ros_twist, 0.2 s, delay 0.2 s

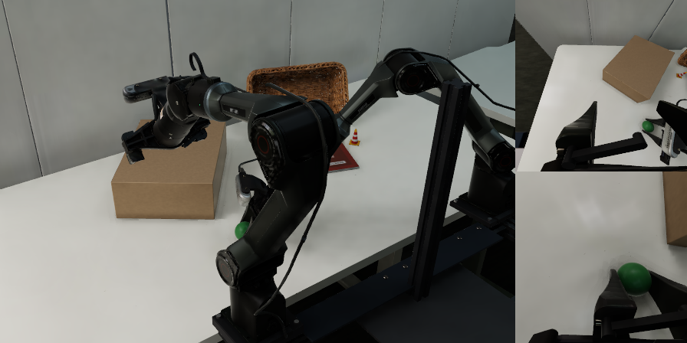R 249 154 20, 27 50 -82, 88 -47 0, 43. L 301 316 261, 68 1 -74, 2 -100 0, 101. Camera -592 705 805, 70 -48 -53, -57 -82 0

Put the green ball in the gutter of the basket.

right_twist: {linear: {x: 0.043, y: -0.064, z: 0.103}, angular: {x: 0.03, y: 0.08, z: -0.19}}
right_gripper: {position: 0.030}
left_twist: {linear: {x: 0.000, y: 0.000, z: 0.000}, angular: {x: 0.00, y: 0.00, z: 0.00}}
left_gripper: {position: 0.101}
